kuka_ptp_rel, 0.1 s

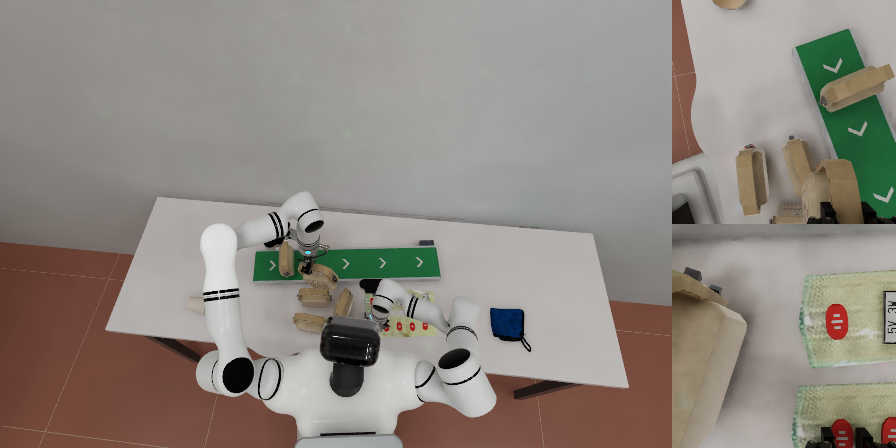R joints 42 109 -142 -83 43 78 67, 239 -104 14, 0 0 -100, 0 -100 0, 21. L joints -99 -69 157 76 -111 -81 -134, 346 107 303, 2 7 -100, 95 -31 0, 22. Camera -120 2 1398, 49 2 -87, 1 -100 -2

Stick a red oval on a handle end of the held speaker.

R: PTP_REL {A1 -0.09, A2 0.10, A3 -0.07, A4 0.26, A5 -0.12, A6 -0.19, A7 -0.10}
R: GRIP(10.1)
L: GRIP(0.0)
